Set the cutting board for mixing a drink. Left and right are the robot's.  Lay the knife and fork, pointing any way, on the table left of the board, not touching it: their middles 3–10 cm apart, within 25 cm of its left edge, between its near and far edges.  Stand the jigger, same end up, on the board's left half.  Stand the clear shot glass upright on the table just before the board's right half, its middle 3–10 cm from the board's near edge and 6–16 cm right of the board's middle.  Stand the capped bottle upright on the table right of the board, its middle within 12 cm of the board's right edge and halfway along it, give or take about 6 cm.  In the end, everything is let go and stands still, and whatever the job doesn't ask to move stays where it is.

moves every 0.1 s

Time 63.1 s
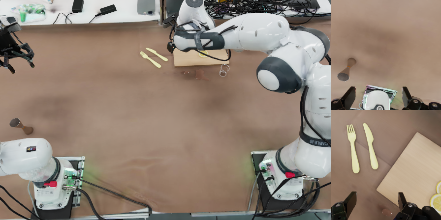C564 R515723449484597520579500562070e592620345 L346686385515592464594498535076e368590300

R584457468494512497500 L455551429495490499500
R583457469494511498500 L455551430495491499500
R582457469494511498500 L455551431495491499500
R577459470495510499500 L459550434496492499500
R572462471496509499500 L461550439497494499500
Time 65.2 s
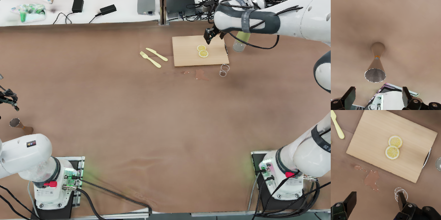C564 R561697438493599513590501544070e617598327 L321718346526587457585500553076e362591298

R500499498
hold
hold
hold
hold
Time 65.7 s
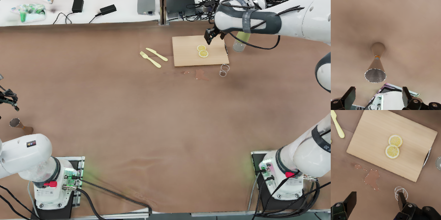C564 R562697437493599512590501544070e617597326 L321718346526587457585500553076e362591298

hold
hold
hold
hold
hold
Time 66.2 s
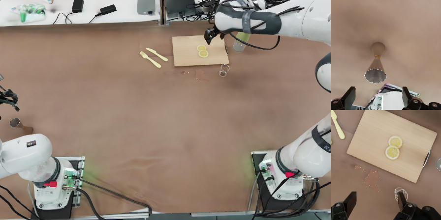C564 R561697438492599513590501544070e617597326 L321719346526586457585500552076e362591298

L499510495
L497521490
L498531487
L499537484
L500534486
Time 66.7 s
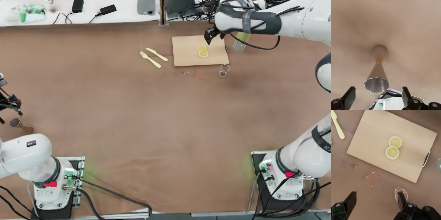C564 R561697438492599513590501544070e617597326 L321727343525587457586500552076e361591301

L501528489
L500516494
L500507498
hold
hold
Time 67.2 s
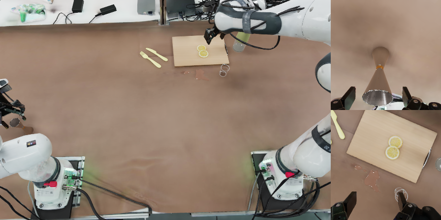C564 R561697438492599513590501544070e617597326 L321733341525586456586501552076e359592304

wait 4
L501498501
L501498502
L502498502
L502498502
L502498502
L502498502501499500460
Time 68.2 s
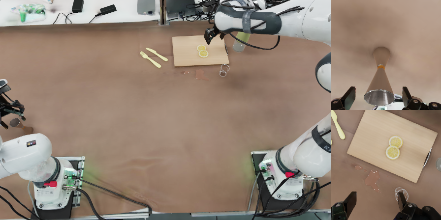C564 R561697438492599513590501544070e617597326 L321733340526586456585501552075e359592304

L502498502501499500460
L502498502501499499460
L502498502501499499460
L502498502501499499460
L502498502501499499460
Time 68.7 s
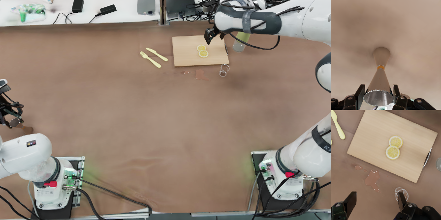C564 R561697438492599513590501544070e617597326 L321733341526586457585501552048e359592304

L502498502501499499460
L502498502
L502498501
L502498501
hold
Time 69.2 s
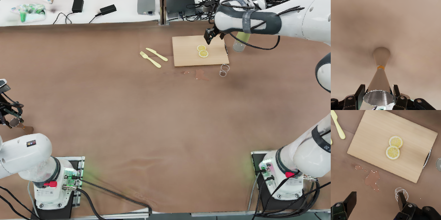C564 R561697438492599513590501544070e617597326 L321733341527587458585500553048e359592304

L507489503500499500490
L513480506500498500490
L534473516499495501490
L554470526499492501490
L572472534498489502490
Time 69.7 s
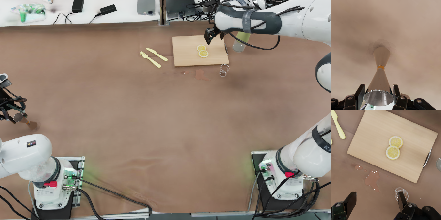C564 R561697438492599513590501544070e617597326 L330728347530587461582497557048e362591300

L580476536498487502490
L583482535497485502490
L583486532497483502490
L581490531496482502490
L580491531496481502490
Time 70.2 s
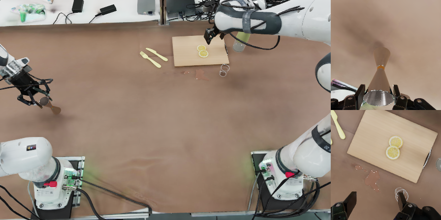C564 R561697438492599513590501544070e617597326 L361721365538586467570496572048e368590298

L579493533497481503490
L578494536497480503490
L579494538497479503490
L579495539497479503490
L579497539497478503490
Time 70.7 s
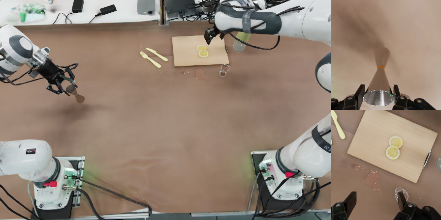C564 R561697438492599513590501544070e617597326 L391718380545586478550496587048e372590299

L579499540497478503490
L579502541496478502490
L580505542496477502490
L581508543495477501490
L583510544495477501490
